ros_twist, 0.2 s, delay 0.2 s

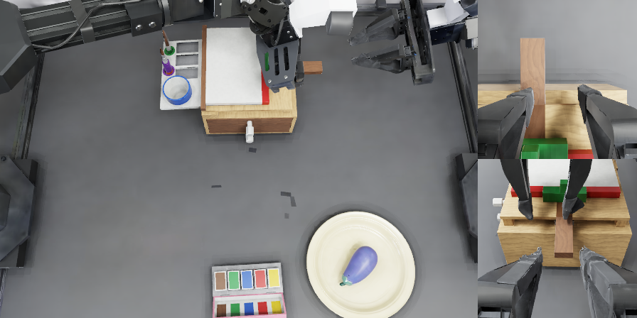R 232 -177 151, -1 95 -31, 100 0 -1, 29. L 213 -84 120, -1 -45 -89, -100 -1 1, 35. Camera -116 8 679, 30 1 -95, -1 -100 -1

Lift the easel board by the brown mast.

right_twist: {linear: {x: 0.000, y: 0.000, z: 0.000}, angular: {x: 0.00, y: 0.00, z: 0.00}}
right_gripper: {position: 0.030}
left_twist: {linear: {x: 0.025, y: -0.015, z: -0.004}, angular: {x: 0.00, y: 0.00, z: 0.00}}
left_gripper: {position: 0.034}
